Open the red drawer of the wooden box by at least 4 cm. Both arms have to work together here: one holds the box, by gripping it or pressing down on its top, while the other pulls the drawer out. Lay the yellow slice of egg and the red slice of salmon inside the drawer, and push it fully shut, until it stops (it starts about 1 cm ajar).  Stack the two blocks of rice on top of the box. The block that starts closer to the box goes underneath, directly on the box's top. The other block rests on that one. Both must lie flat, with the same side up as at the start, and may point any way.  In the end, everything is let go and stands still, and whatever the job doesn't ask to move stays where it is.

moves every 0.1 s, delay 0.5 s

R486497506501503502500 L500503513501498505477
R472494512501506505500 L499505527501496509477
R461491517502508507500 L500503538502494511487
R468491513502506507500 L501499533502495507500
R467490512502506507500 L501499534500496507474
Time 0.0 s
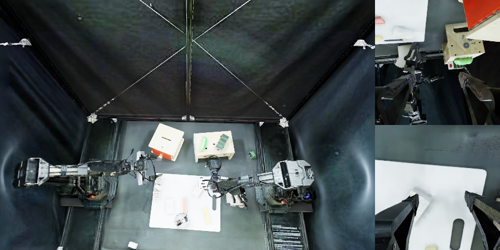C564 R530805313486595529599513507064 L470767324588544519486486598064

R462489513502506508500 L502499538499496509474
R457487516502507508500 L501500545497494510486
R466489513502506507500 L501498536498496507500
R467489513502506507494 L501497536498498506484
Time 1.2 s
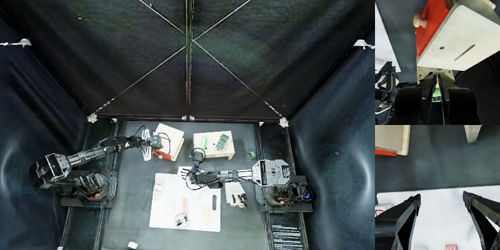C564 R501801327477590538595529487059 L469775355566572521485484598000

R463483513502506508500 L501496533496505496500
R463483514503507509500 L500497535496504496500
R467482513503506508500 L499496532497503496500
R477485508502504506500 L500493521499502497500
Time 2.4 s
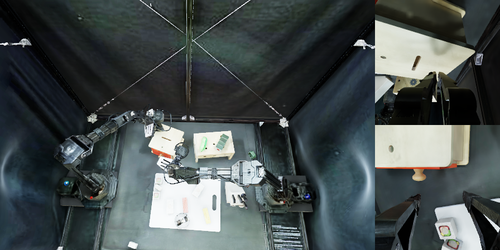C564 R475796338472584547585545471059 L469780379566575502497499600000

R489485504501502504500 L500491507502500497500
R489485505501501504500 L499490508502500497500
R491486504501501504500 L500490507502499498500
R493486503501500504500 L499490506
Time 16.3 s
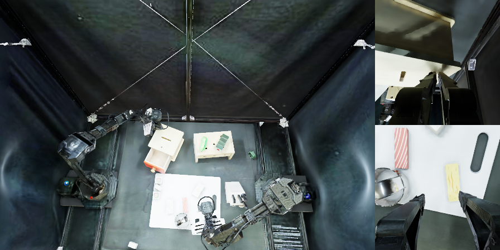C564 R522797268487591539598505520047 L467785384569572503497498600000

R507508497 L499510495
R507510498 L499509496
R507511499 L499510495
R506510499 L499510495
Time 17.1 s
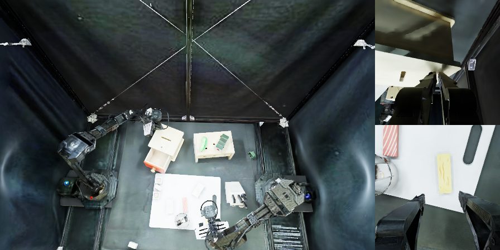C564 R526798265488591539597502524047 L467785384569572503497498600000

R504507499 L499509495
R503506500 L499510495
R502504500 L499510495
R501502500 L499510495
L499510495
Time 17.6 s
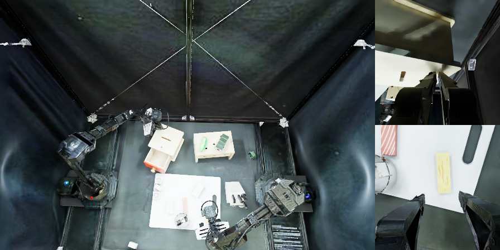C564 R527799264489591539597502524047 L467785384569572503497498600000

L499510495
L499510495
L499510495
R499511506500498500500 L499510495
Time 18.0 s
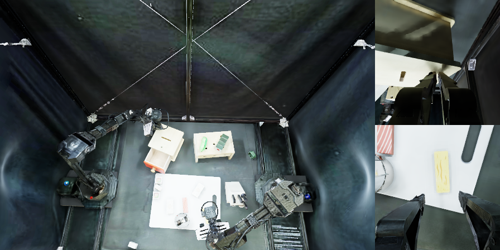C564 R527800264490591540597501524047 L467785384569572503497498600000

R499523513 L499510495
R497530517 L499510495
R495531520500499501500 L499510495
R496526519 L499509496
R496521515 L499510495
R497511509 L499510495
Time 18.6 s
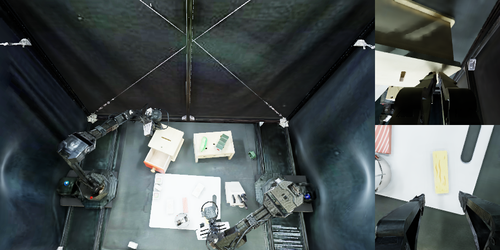C564 R528803265490591540597500525047 L467785384569572503497498600000

R498506507 L499510495
R499506507 L499510495
R500505506 L499509496
R500505507 L498510496
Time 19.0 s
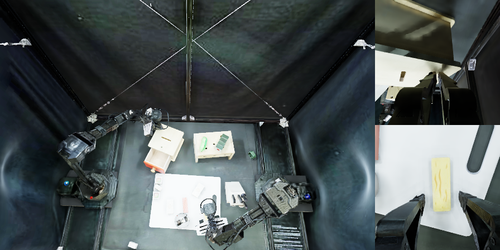C564 R527812269489591539596500527047 L467785384569572503497498600000

R500505507 L499510495
R500505506500501499465 L499509495
R500505506500501499465 L498510496
R502505507500501498477 L499510495
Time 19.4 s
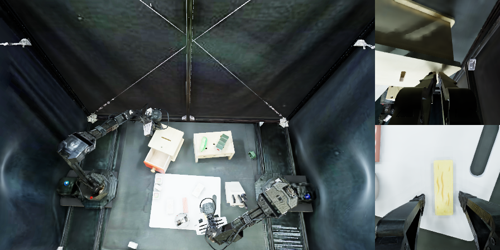C564 R527813270487591539596502528047 L467785384569572503497498600000

R503505507500501497487 L499510495
R503505507500502498487 L499510495
R503505506500502498487 L499509496
R500495508 L499510495
R499485511 L499510495
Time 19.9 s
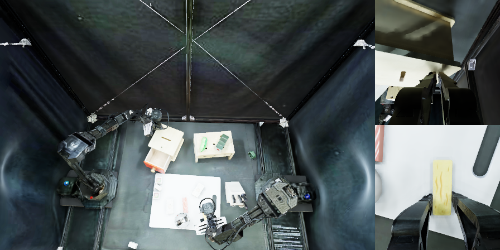C564 R526813270486591539596503529026 L467785384569572503497498600000

R485472524497505501490 L499510495
R467461535494509506490 L499510495
R459462537492511508490 L499510495
R462469534493510508490 L499510495
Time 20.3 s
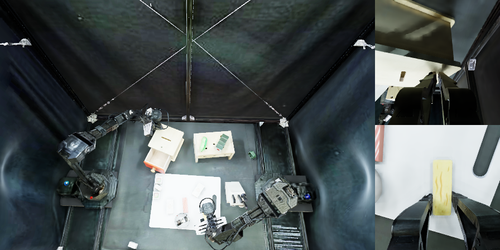C564 R526813270486591539596503529025 L467785384569572503497498600000

R465473529493508508490 L499509495
R472478519495505507490 L498510495
R471477520495505507490 L498510496
R468477523494505507490 L499510495
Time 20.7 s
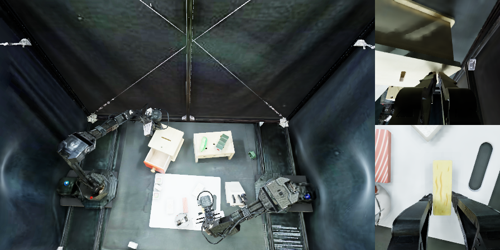C564 R522807278489592538597502522025 L467785384569572503497498600000

R465476528494506508490 L499509496
R472481525495506507490 L499509496
R472483523496505506490 L499510495
R469483524495506506490 L498510496
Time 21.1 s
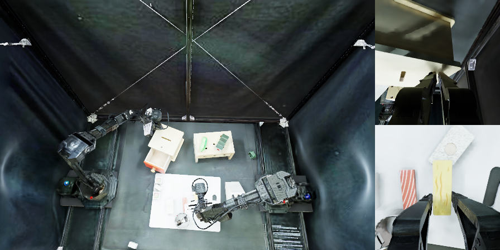C564 R514802288488593533599508513025 L467785384569572503497498600000

R466482528494507507490 L499509495
R473484525496505506490 L499510495
R472484525496505506490 L499509495
R468483525495506506490 L499509495
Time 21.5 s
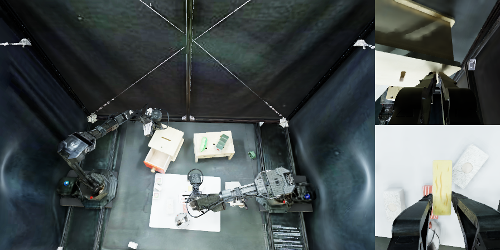C564 R506797295485594529599514506025 L467785384569572503497498600000

R465481530495507507490 L499510496
R473484526496506506490 L499510495
R473483527496505506490 L498510496
R469482527496505507490 L499509496
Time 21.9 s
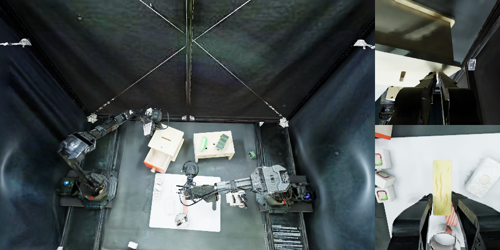C564 R497793303482595525598519497025 L467785384569572503497498600000

R466480531496507507490 L499509496
R473482527497506506490 L499510495
R473482526496505506490 L499509495
R469480527495505507490 L499510495
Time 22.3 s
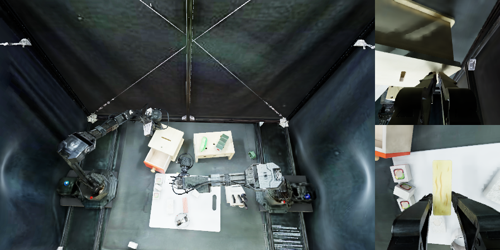C564 R490790310480595522597523489025 L467785384569572503497498600000

R466480532495506508490 L499510495
R474481528497505507490 L499510495
R478483526498505507490 L499510495
R478484521498504506490 L499510495
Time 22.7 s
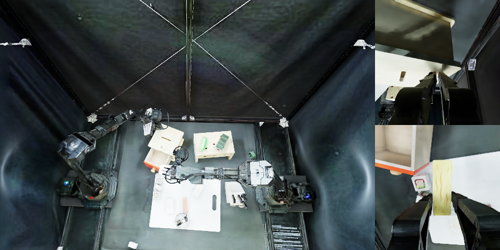C564 R480787318477595518594527481025 L467785384569572503497498600000

R480485521498504506490 L499509496
R483485521498503506490 L499510495
R485485519499502506490 L499510495
R487486517499502505490 L499510495
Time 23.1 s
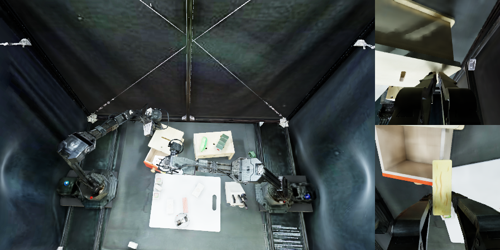C564 R472785326474595515592530473025 L467785384569572503497498600000

R489486514500501504490 L499510495
R491485512500501505490 L499510495
R492485512500501505490 L499510495
R493486511500500504490 L499509496
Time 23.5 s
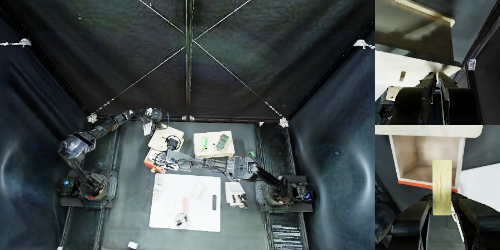C564 R467785331471595513589532468025 L467785384569572503497498600000

R494489513501500504490 L499509495
R494489512501500504490 L499510495
R495488511501500504490 L499510495
R496486510501500504490 L499510495
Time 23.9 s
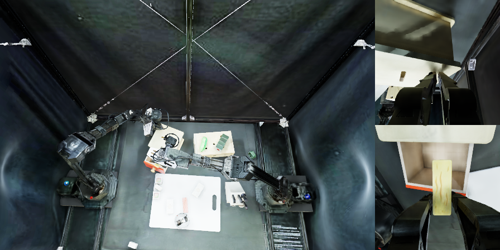C564 R465785333471595513588532466025 L467785384569572503497498600000

R497486508501500504490 L499510495
R497485508501500504490 L499510495
R496485508501500504490 L498510496
R497486508501500504490 L499509496
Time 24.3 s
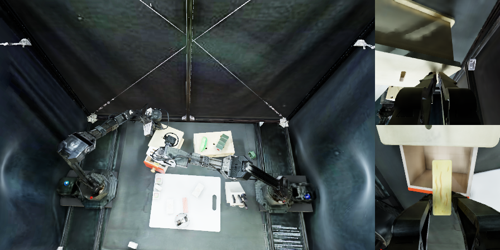C564 R464785335470595512588532465025 L467785384569572503497498600000

R498488506501500503490 L499510495
R498489504 L499510495
R499490502 L499510495
R499491500 L499510495
R499493500 L498510496
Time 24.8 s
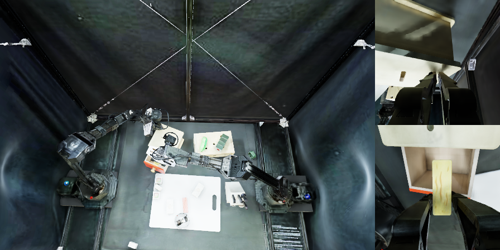C564 R463785336470595512588533465025 L467785384569572503497498600000

R500494499 L499510495
R500496500 L499509496
L499510495
L499510495
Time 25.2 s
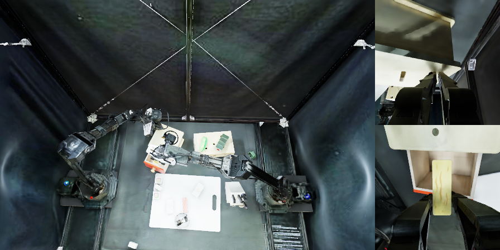C564 R463784337468594513587534465025 L467785384569572503497498600000

R500502499 L499509495
L499509495
L499510495
L499510495
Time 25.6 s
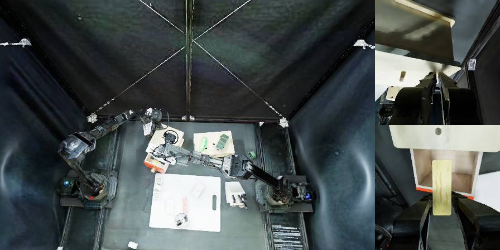C564 R463782337467594513587535466025 L467785384569572503497498600000

L498510495
L499509496
L499509496
L499510495
R497512500 L499510495
R494522502 L499510495
R494526501 L499510495
R496529500 L499510495
R501529509 L499510495
R504531517 L499510495
R505531523 L499509495
R507530525499501497490 L499510495
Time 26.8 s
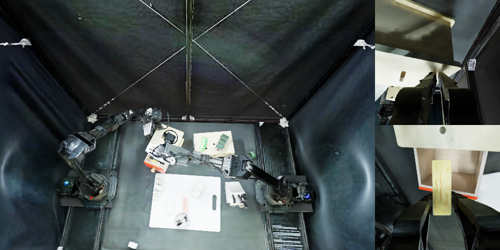C564 R461783338465593514586537466025 L467785384569572503497498600000

R504533519500501497490 L499509496
R502536519501503496490 L499510495
R503533516501503496490 L499509496
R499527507501502497490 L499509495
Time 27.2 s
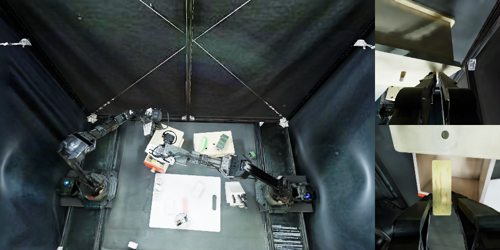C564 R460787339465593514586538467025 L467785384569572503497498600000

R496522503 L499510495
R497523501501501498490 L499510495
R497520501 L498510494
R499517501 L499510495
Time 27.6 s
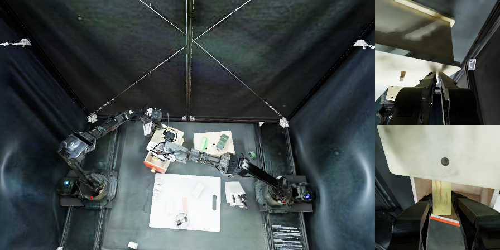C564 R460794345466593514587537466025 L467785385569572503497498600000

R499517502 L499509495
R499516501 L499510495
R499518502501501498490 L499510495
R499518503 L498509496
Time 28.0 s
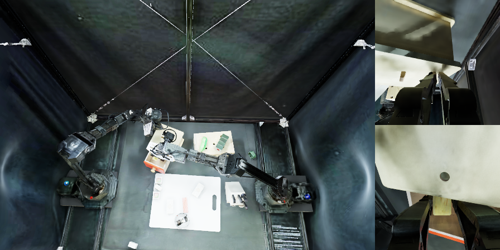C564 R459799347467593516587536466025 L467785385569572503497498600000

R500520504501502497490 L499510495
R501516504 L499510495
R502513503 L499509495
R502510503 L499510495
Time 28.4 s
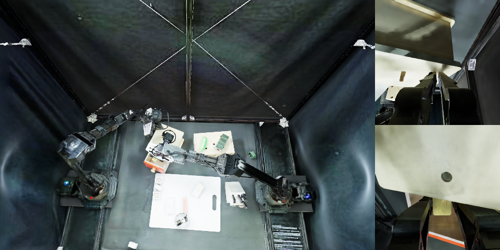C564 R459800347467593516587537467025 L467785385569572503497498600000

R502511502500501499514 L499510495
R501510502500501499508 L499510495
R502510502 L499510495
R503510501 L498510496
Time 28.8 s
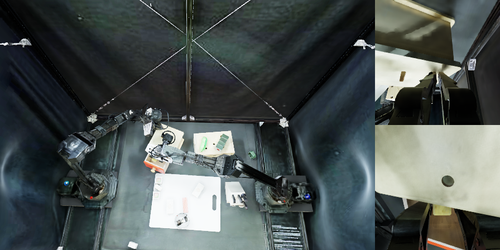C564 R458803347468593517587536467025 L467785385569572503497498600000

R502507502 L499510495
R502505502 L499509495
R502505502 L499510495
R502503502 L499510495
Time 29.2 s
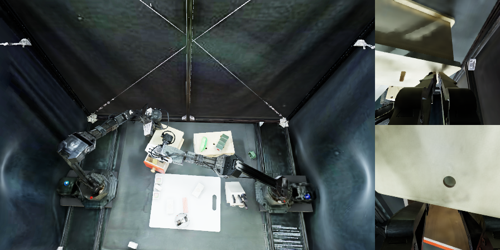C564 R458803347468593518587537467034 L467785385569572503497498600000

R501502500 L499509495
L499510495
L499510495
L499510495
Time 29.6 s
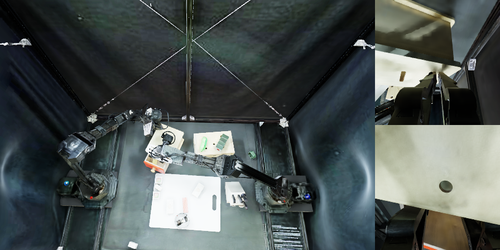C564 R458805347468593518587536466033 L467785385569572503497498600000

L499510495
L499510495
L499510495
R507478495 L498495495
R513455489 L499480495498500502500
R513439486 L493475496
R509433485501499503500 L490473500
R508440483501499503500 L485475503
R505457483 L487480505
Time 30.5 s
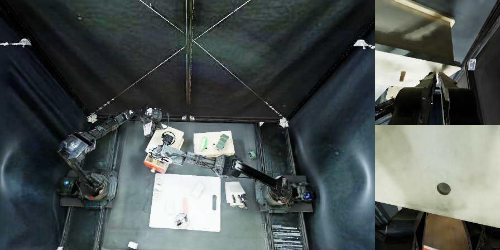C564 R458805347469593518587536466033 L467785385569572503497498600000

R502465482500498502500 L486480505
R501472481500497502500 L484480504
R506480472501494500500 L488483504
R512486461502491498500 L494488504
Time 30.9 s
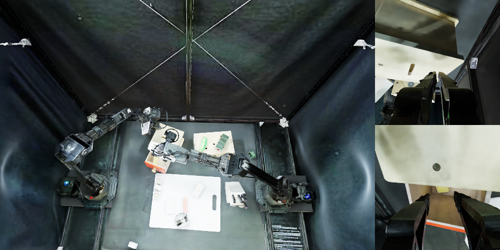C564 R464793346471594518587533464033 L464780383567574501498501600000

R516493454503489497500 L499492503
R511493462502491498500 L501493502
R512494463502491498500 L501494502
R516498465502491497500 L501493502
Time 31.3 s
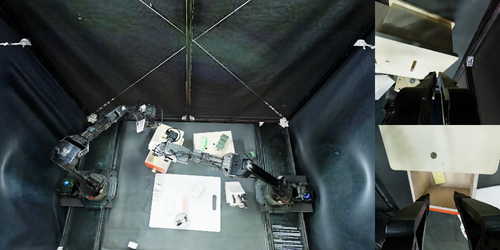C564 R466786343472594518588532465033 L460776383567574501498501600000

R519499460503490496500 L501495502
R513496465502491498500 L501497501
R513498463502491497506
R516499464502491497506
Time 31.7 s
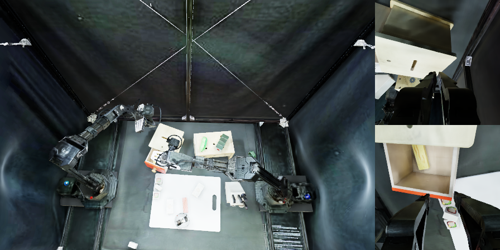C564 R472787332476596517592528473033 L458775384567574501497500600000

R519499460502490496500
R513497465502491498500
R514497465502491497506
R516498464502491497506
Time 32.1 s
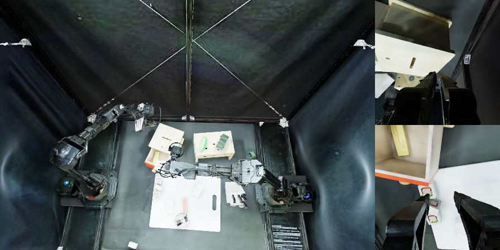C564 R477790322481597517596522481034 L458773384567574502497500600000

R520500459502490496500
R515497465501492498500
R515498465501492497500
R517499464502492496500
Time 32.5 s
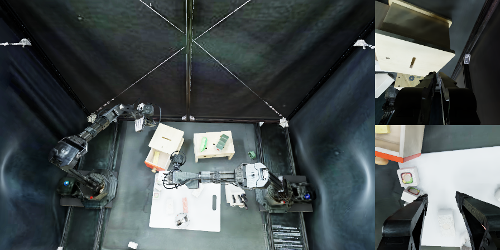C564 R483793312486597518598516490039 L458773384567574502497500600000

R519500462502492496500
R516498465501492497500
R514499470501493498500
R512500477501495498500
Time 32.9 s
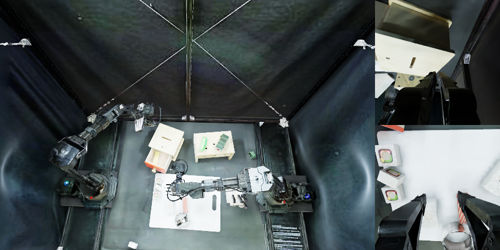C564 R489795302489598519599511499043 L458773384567574502497500600000

R510501479501496498500
R508499480501496499500
R508500481501496499500
R507499484500496499500
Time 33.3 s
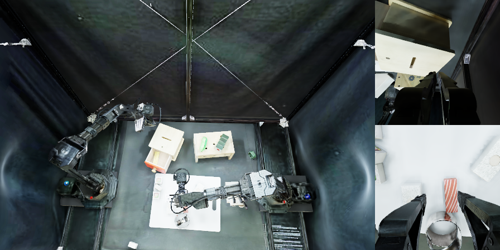C564 R495798292494598520600505507043 L458773384567574502497500600000

R506499486500497499500
R504498489
R503499490
R503501491
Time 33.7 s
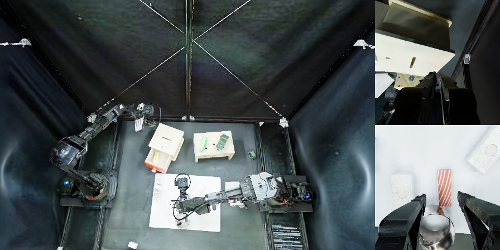C564 R497799287496598521599502511043 L458773384567574502497500600000

R504504491
R503504491
R503502490
R503501491
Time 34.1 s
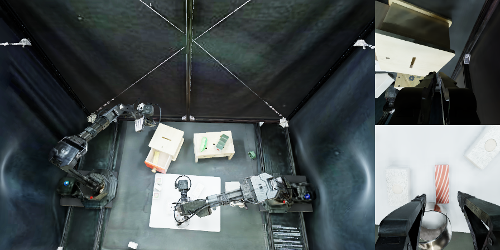C564 R498800285496598521599501513043 L458773384567574502497500600000

R502500492
R501499493
R501499493
R501500496
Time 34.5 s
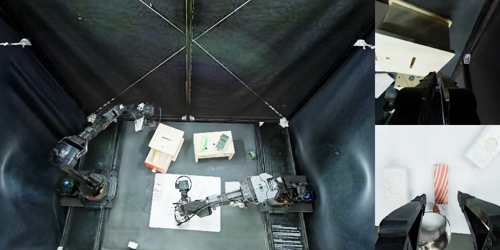C564 R499801285496598521599501513043 L458773384567574502497500600000

hold
hold
hold
hold
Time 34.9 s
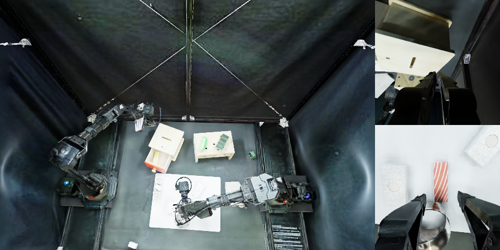C564 R499801284496598521599501514043 L458773384567574502497500600000

hold
R500511503
R499523506500501500500
R500532507501502500500
R500535510
R500530510
R500525510500502499500
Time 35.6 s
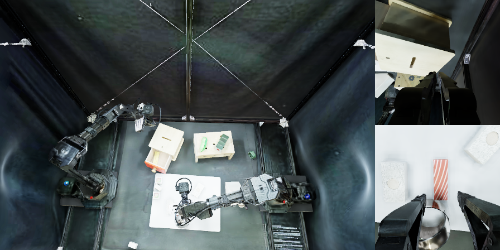C564 R499801283496598521599501514043 L458773384568574502497500600000

R500516508
R501510508
R501507507
R501507507
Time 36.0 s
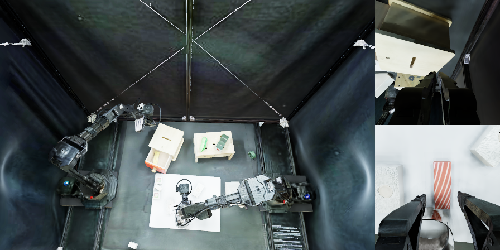C564 R499810283495598521599502513043 L458773384568574502497500600000

R501506507
R501506507
R501507506500501499467
R500506506500501499467
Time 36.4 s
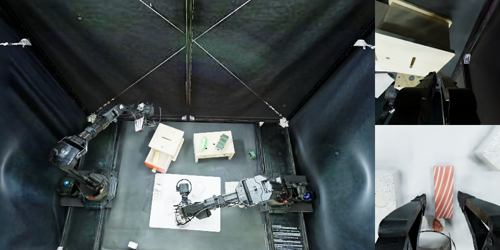C564 R499814284495598521599502513044 L458773384568574502497500600000

R500506506500501499479
R501507506500501499487
R501506506500501499487
R501506506500501499487
R500498510
R499488514
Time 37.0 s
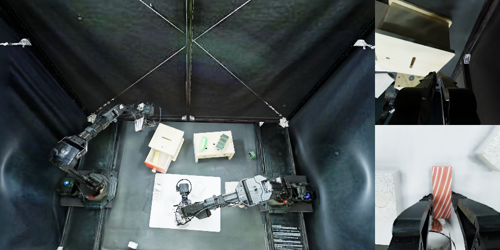C564 R499814284495598521599502513025 L458773384568574502497500600000

R491473530497505503490
R481458542493508508490
R471450550490511512490
R466449551489511514490
R468456544491510512490
R470462536492508511490
R472466532493506511490
